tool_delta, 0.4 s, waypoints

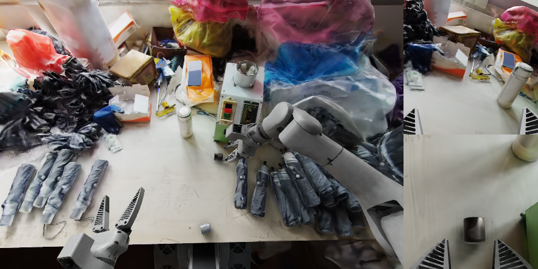R 113 726 304, -40 92 5, 16 1 99, 54. L -237 593 110, 0 36 93, 93 -34 13, 119. Camera 798, 1 88 48, 100 -1 0

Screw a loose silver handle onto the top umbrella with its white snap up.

R528504499499467500499 L500500500500500500499
